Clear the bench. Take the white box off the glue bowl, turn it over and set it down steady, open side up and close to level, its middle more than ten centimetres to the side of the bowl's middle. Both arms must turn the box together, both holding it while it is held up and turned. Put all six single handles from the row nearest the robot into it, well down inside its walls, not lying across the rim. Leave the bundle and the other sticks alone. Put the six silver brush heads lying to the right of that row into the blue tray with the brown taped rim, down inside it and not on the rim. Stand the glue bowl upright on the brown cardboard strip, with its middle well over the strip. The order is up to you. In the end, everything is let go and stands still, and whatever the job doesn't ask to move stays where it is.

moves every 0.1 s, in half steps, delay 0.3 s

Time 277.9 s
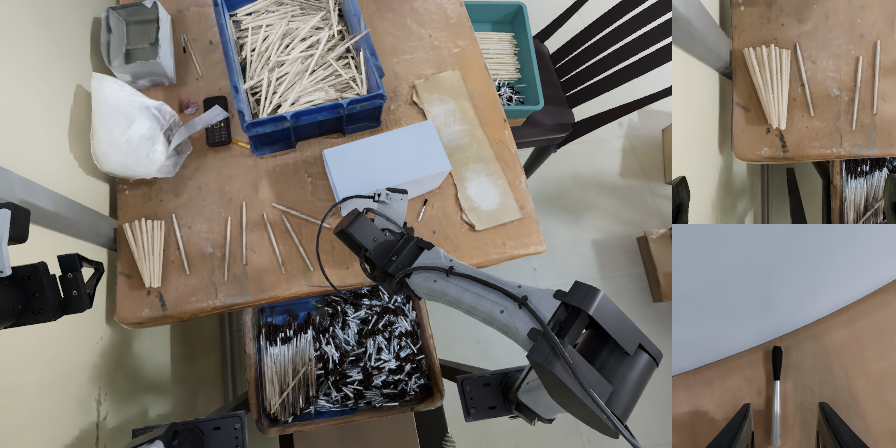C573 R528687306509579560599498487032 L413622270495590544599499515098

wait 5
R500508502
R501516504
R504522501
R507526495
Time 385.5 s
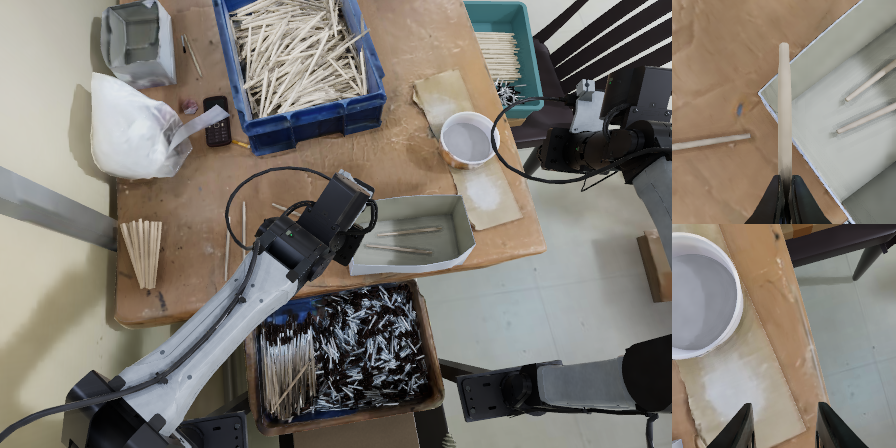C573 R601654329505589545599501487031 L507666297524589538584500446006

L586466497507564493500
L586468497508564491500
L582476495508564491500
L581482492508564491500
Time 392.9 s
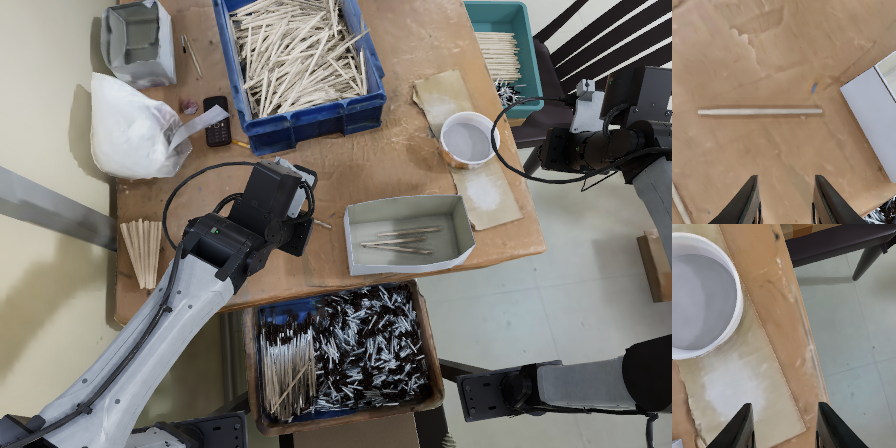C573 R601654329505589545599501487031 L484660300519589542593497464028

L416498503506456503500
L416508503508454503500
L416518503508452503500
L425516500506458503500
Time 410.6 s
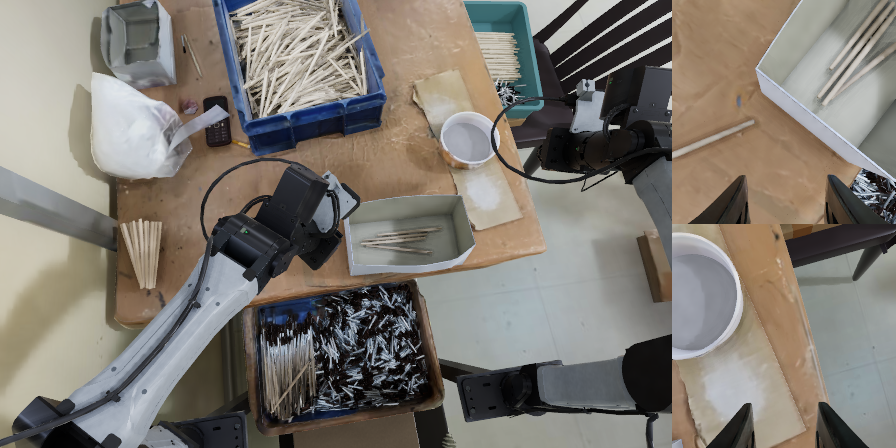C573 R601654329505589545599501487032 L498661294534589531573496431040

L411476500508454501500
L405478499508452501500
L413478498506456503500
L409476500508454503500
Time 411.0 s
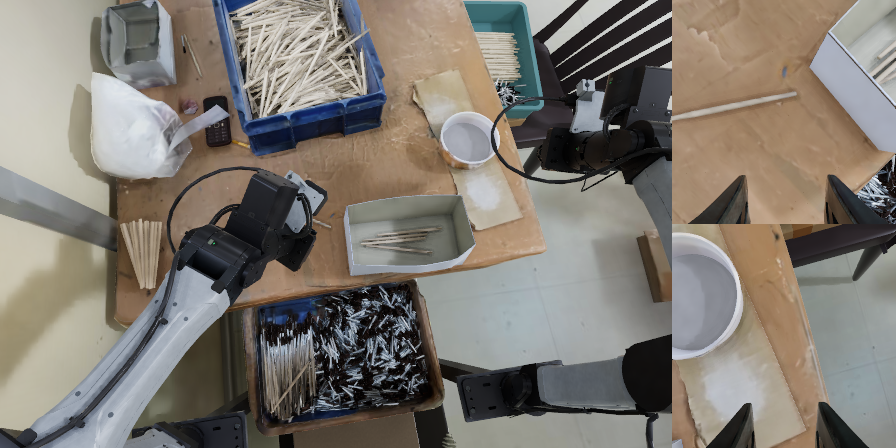C573 R601654329505589545599501487032 L487661294527588538584497446040

L403480495506452503500
L412482492506458503500
L408486493506454503500
L404492489506452503500
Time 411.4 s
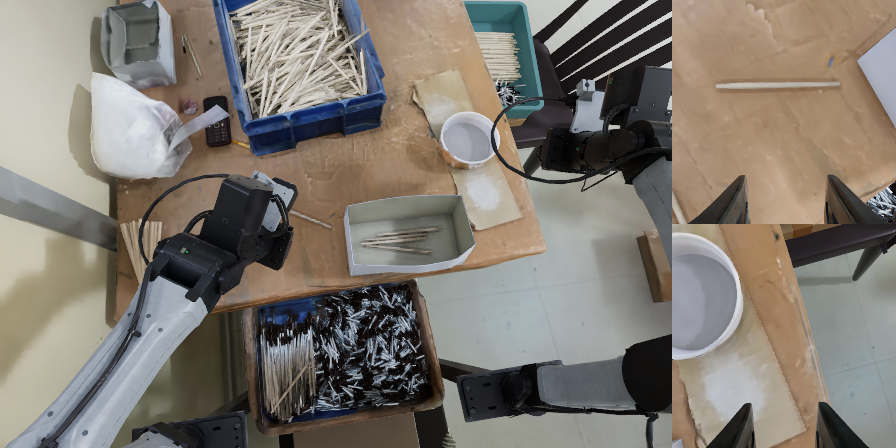C573 R601654329505589545599501487032 L476660294520588542593497463040

L412492490506456503500
L414502492508460503500
L414514494508460503500
L419518489505464505500
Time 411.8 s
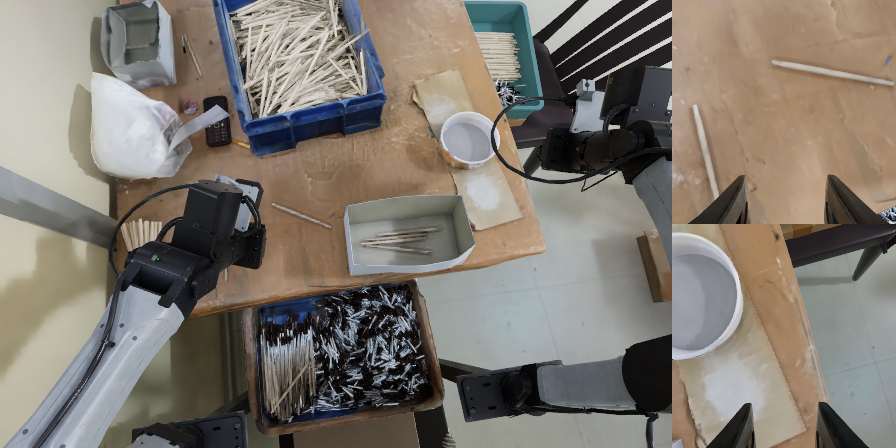C573 R601654329505589545599501487032 L464661294511589545598497482040

L431532489505474505500
L443544492507482505500
L443558488503488505500
L456540486501492506500
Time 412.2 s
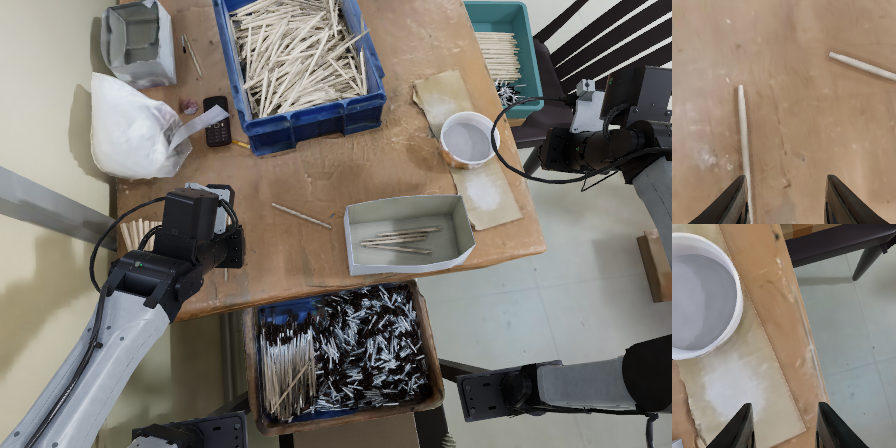C573 R601654329505589545599501487032 L454666294504589546600497497040

L470546488501494506500
L481554492501496504500
L482566487497496506500
L481564482495496505500
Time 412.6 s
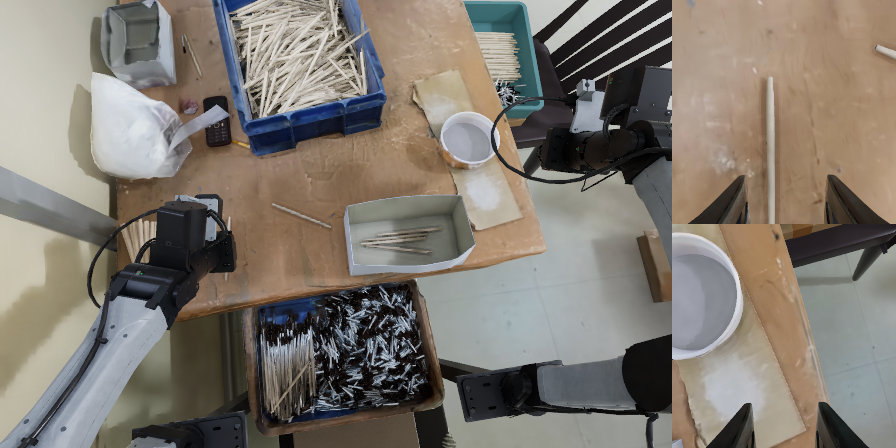C573 R601654329505589545599501487032 L448674294501587549600497502040

L482546487497496506500
L482536487497496506500
L484530489497496504500
L484526489497494504500
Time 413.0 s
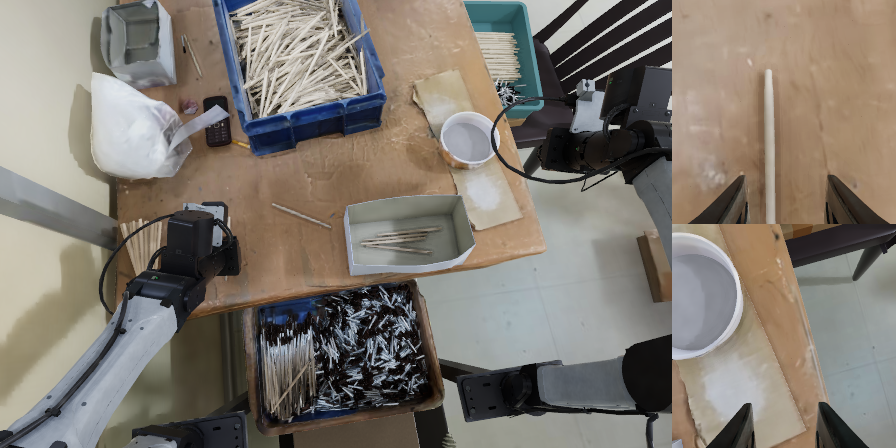C573 R601654329505589545599501487032 L448683294501587550600498502040

L484524489497494504500
L483522491497494504500
L483524491497494504500
L484524489497494504500
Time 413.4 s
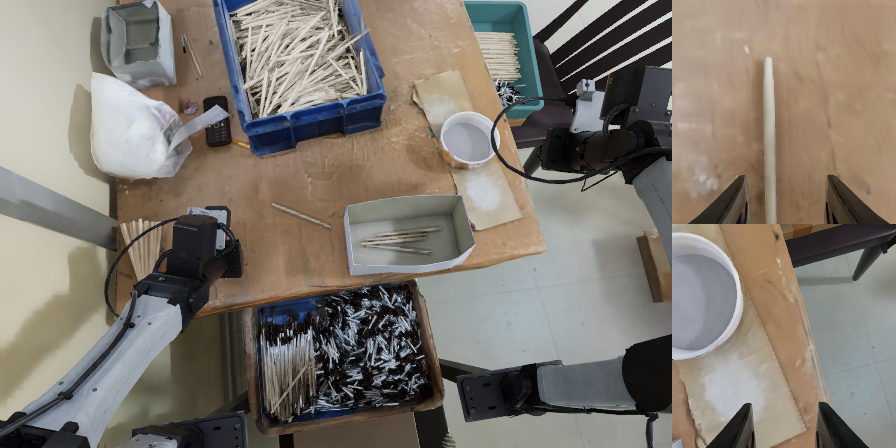C573 R601654329505589545599501487032 L448688294501587549600498501040

L484520489497494504500
L484514489497494504500
L483508491499494504500
L483506491499494504500
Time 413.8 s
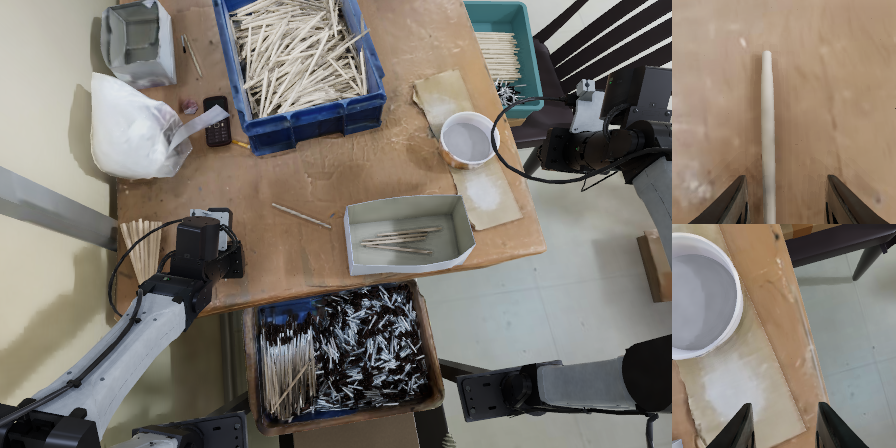C573 R601654329505589545599501487032 L448691294501587549600498502040

L483504491499494504500
L483504491499494504500
L483504491499494504500
L483504491499494504500
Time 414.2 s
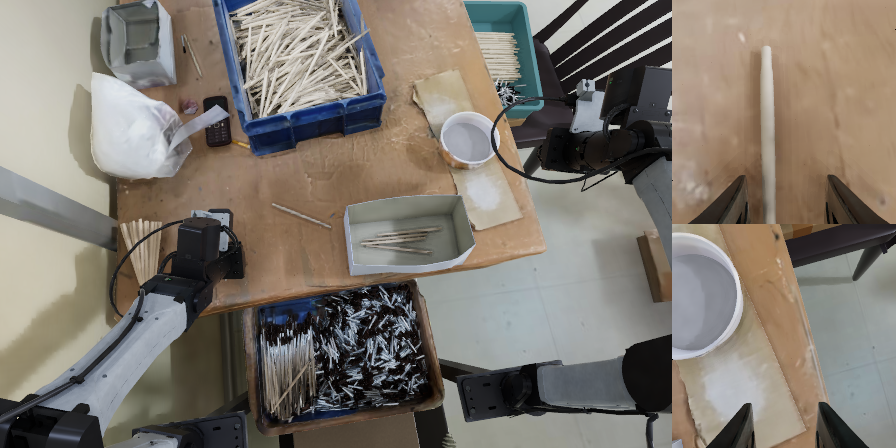C573 R601654329505589545599501487032 L447692294501587549600498502040

L483504491499496504500
L483504491499494504500
L487502492
L487502492
L487502492
L487502492499496504495
L487502492499496504495
L489502492499496504490
L489502492500496502490
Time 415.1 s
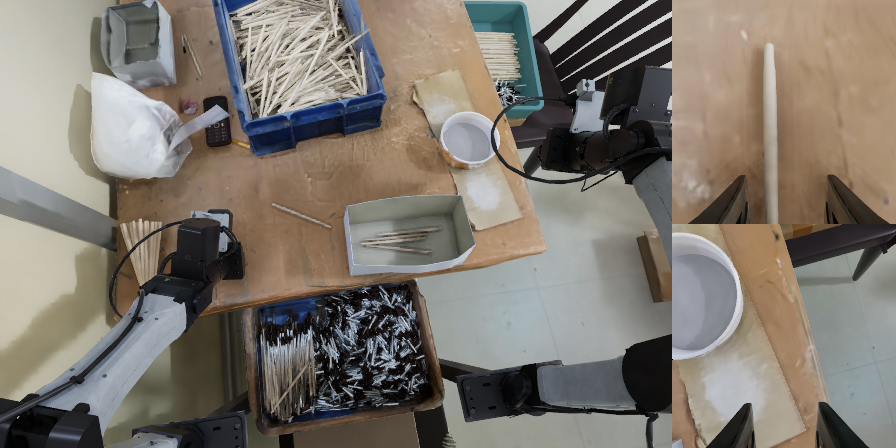C573 R601654329505589545599501487032 L447692294501587549600498502039

L489502492500496502490
L489502492498496502490
L491502492498496502490
L491502492498496502490
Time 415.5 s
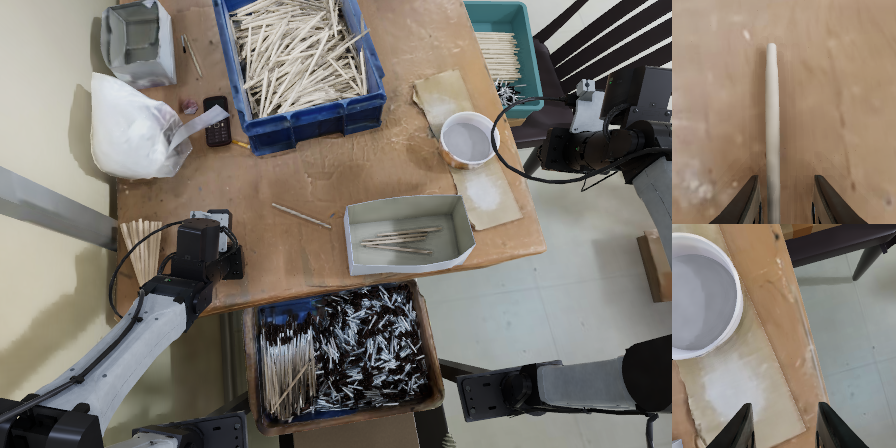C573 R601654329505589545599501487032 L447692294500587549600498502026

L491502492497496504492
L491500492499498504494
L491500492499498504495
L491502492498498502495
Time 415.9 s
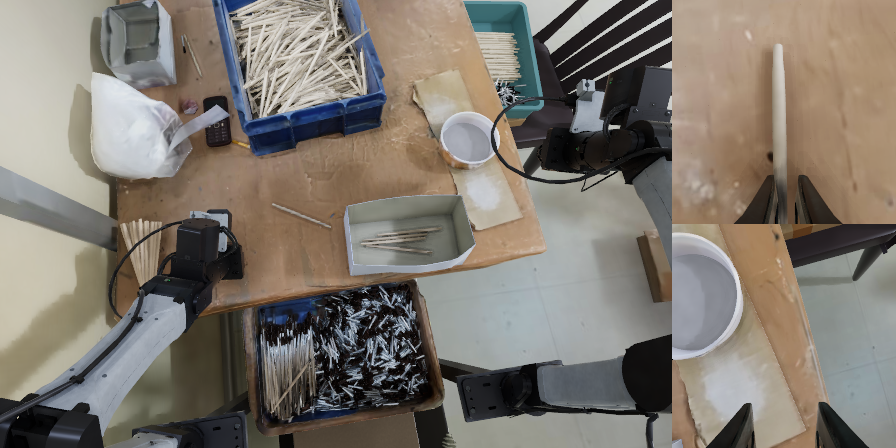C573 R601654329505589545599501487032 L447692294500587549600498502010

L491502492498498502495
L491502492498498502495
L491454492499496504505
L489406492
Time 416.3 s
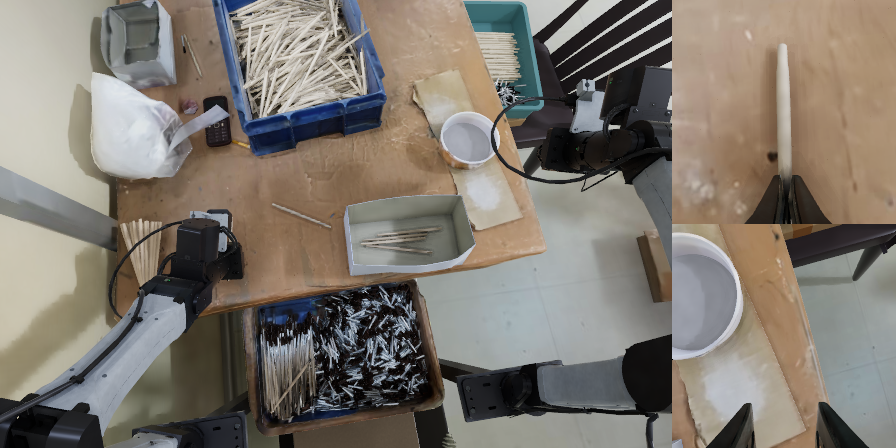C573 R601654329505589545599501487032 L447692294500587549600498502006

L500370502506510503500
L514348525518526501500
L535358529520540502500
L553376522516548503500
L572404517514550503500
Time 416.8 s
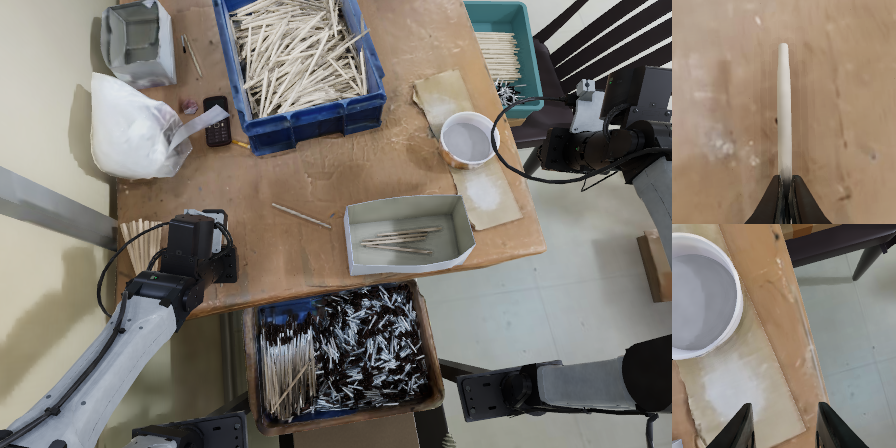C573 R601654329505589545599501487032 L446682290500590543600500500006

L587422516514550503500
L574442509512540502500
L574460509509538504500
L578474508505538505500
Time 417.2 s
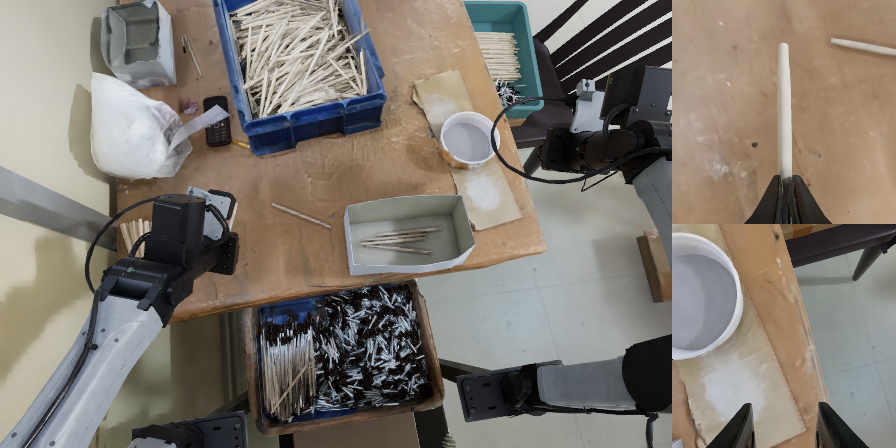C573 R601654329505589545599501487032 L454667293509588547598501478006

L572482507503536505500
L574484507506536503500
L580482508506538503500
L574482507506534503500
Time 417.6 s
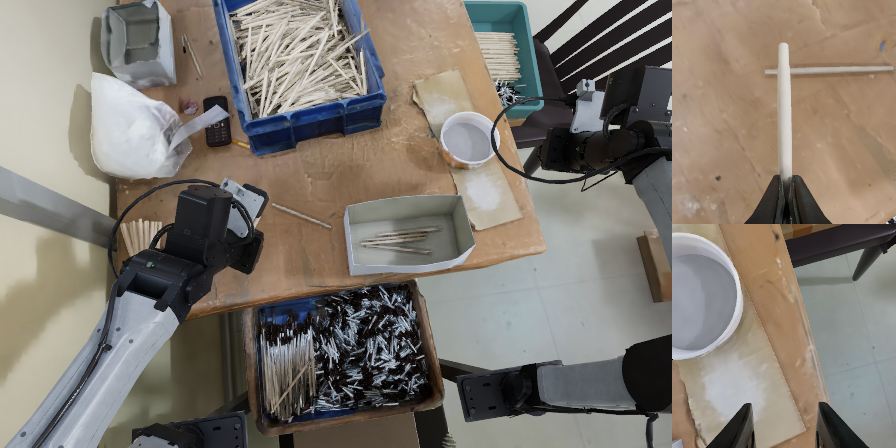C573 R601654329505589545599501487032 L467663295518586547591504458006

L577482510506536503500
L580482508508538503500
L574482507506536501500
L576484506506538501500
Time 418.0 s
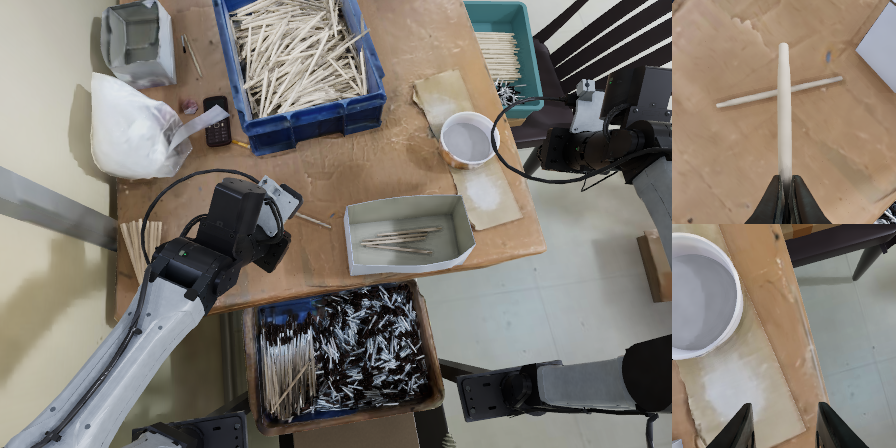C573 R601654329505589545599501487032 L478663296525586544581505442006

L582482507506540503500
L577484504506536503500
L579484504506538503500
L580484505506538501500
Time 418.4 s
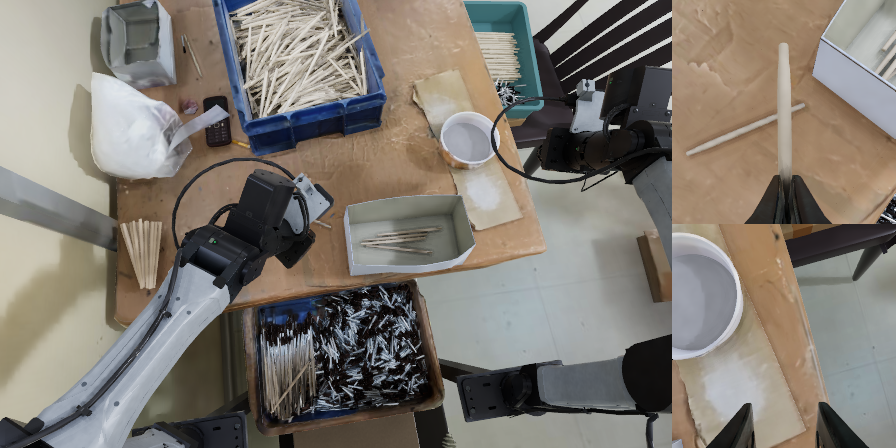C573 R601654329505589545599501487032 L490663298532586540569507428006

L574484505506536501500
L579486502506538501500
L585484503506540501500
L577484504506536501500
